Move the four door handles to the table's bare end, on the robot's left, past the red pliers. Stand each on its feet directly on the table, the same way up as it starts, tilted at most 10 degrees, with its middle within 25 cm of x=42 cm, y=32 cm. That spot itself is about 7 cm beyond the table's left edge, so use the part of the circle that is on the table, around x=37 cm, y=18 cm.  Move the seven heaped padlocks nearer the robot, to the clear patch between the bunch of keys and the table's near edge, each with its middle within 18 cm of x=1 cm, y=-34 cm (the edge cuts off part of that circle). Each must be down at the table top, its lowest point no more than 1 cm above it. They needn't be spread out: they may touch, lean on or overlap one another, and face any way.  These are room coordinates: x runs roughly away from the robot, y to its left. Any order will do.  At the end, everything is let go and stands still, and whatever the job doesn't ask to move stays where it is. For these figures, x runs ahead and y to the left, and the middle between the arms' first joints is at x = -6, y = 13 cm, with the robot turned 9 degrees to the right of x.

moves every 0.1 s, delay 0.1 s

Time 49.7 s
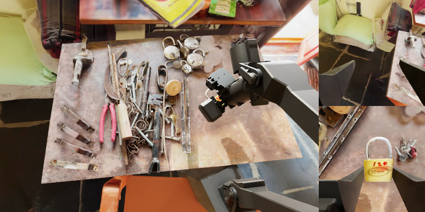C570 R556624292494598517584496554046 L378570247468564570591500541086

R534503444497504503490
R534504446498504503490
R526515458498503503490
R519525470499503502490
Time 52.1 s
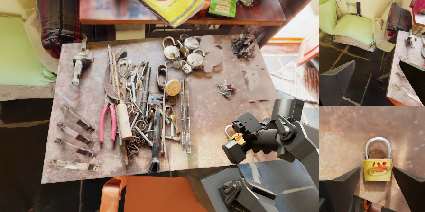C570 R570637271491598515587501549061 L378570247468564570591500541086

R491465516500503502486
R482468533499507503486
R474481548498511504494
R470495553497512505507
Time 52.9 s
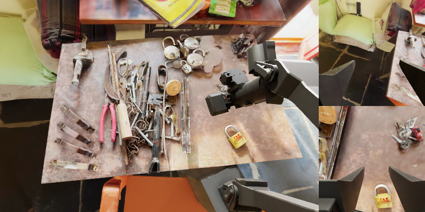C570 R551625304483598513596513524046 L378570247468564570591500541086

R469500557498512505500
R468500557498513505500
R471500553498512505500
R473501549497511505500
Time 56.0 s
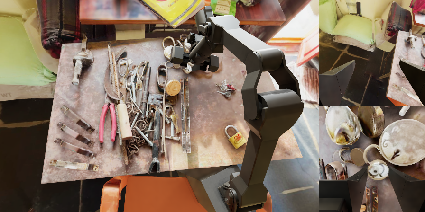C570 R527638344475596514596526494034 L378570247468564570591500541086

R501487500
R500473499
R500466500
R500467501
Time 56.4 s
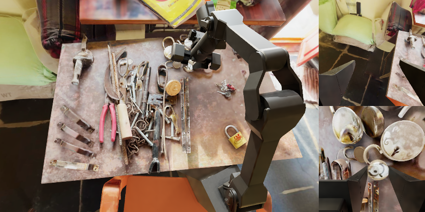C570 R527631344476596513597525494034 L378570247468564570591500541086

R500482501
R499493500
hold
hold
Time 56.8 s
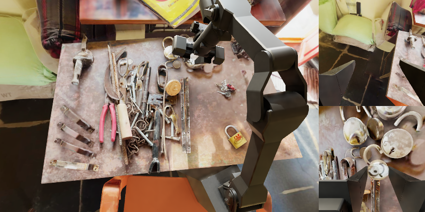C570 R527626344476596514597525494034 L378570247468564570591500541086

R500498501
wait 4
R508499489500501498490
R517500477499502497490
R529500464499503496490
R535499457499504495490
R537499453499504495490
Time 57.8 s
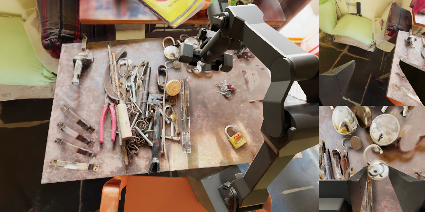C570 R538625329482597513597520489034 L378570247468564570591500541086

R538499452500504494490
R539499451499504494490
R539499451499504494490
R536502454499505495490
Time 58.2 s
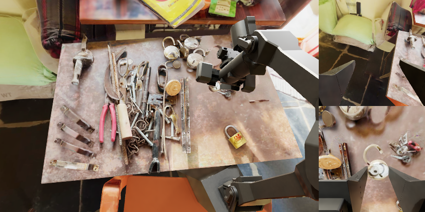C570 R552624312489598513598513484034 L378570247468564570591500541086

R534506456499505495490
R523516469500502496490
R514525480500501498490
R504526491
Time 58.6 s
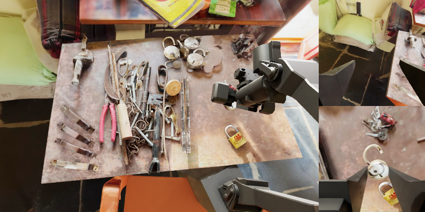C570 R562630298495599513598508480034 L378570247468564570591500541086

R501522497
R499516500
R500513500
R500507500
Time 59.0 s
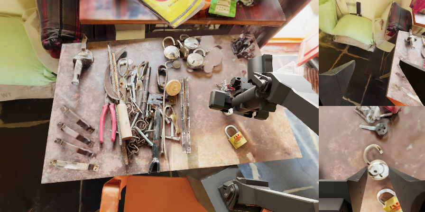C570 R562637298495599514598508480034 L378570247468564570591500541086

R500504499
hold
hold
R500500500500500500514
R500500500500500500513
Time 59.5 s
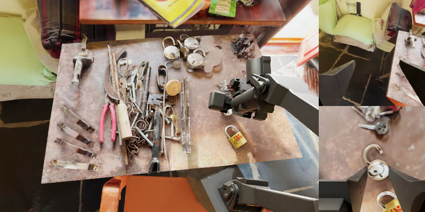C570 R562637298495599514598508480040 L378570247468564570591500541086

R500500500500499500513
hold
hold
hold
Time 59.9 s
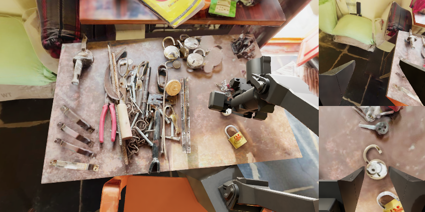C570 R562637298494599514598508480045 L378570247468564570591500541086

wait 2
R501485499
R502470499
R489465513501499499500
R477469527502499498500
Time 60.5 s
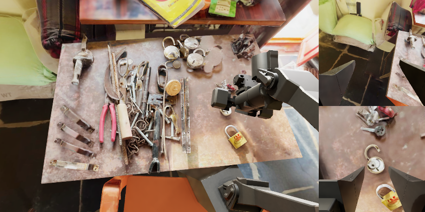C570 R561628299495599514598508481045 L378570247468564570591500541086

R465483541503498498500
R461496545503498498500
R457503547503497498500
R458502548503497498500
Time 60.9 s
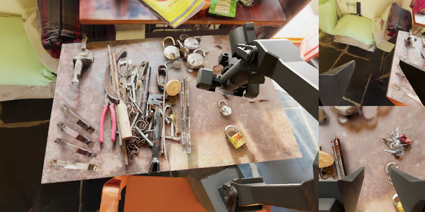C570 R544625319497598518599506485045 L378570247468564570591500541086

R459501549503497498500
R459501548503498498500
R461502544503498498500
R463502541503498498500
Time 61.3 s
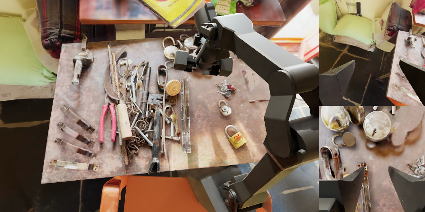C570 R528626338499598522599504488045 L378570247468564570591500541086

R469501535503498498500
R474501529502498498500
R482501520
R488500514
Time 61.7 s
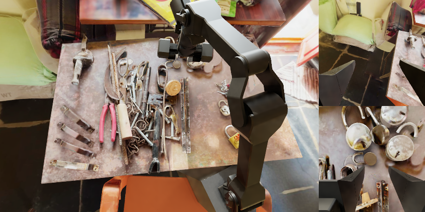C570 R519627348501597524600502491045 L378570247468564570591500541086

R494501507
R498500502
R500500500
hold
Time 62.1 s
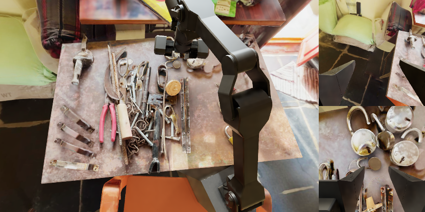C570 R517627350501597524600501491045 L378570247468564570591500541086

hold
hold
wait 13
R500511500
R499523501
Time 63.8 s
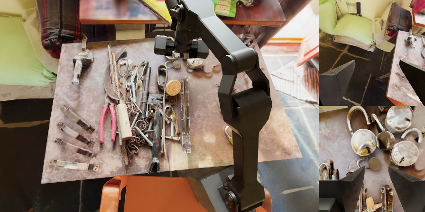C570 R518630350501597524600501491045 L378570247468564570591500541086

R500528501
R498524501
R500519500
R500514500
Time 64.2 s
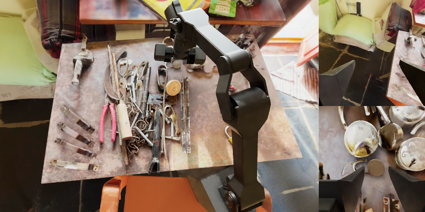C570 R517638350501597523600501491045 L378570247468564570591500541086

R500507500501500500460
R499502500501500500460
R499499500501500500469
R500499500501500500471
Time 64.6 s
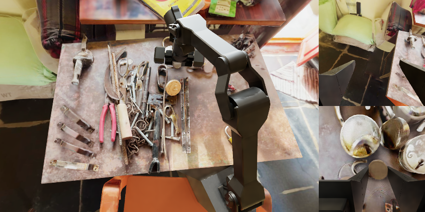C570 R517640350501597524600501491030 L378570247468564570591500541086

R501500500500501500471
R500500500500500500471
R499486501
R500473500
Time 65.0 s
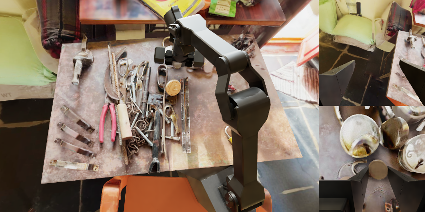C570 R517637350501597524600501491030 L378570247468564570591500541086

R500467500
R500469500
R500482500
R500493500
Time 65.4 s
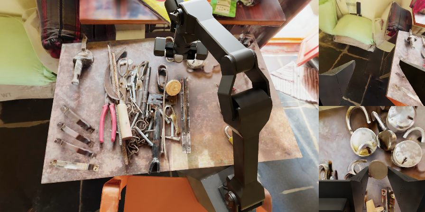C570 R517627350501597525600501491030 L378570247468564570591500541086

hold
hold
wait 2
R506499484500502500490
R511499468
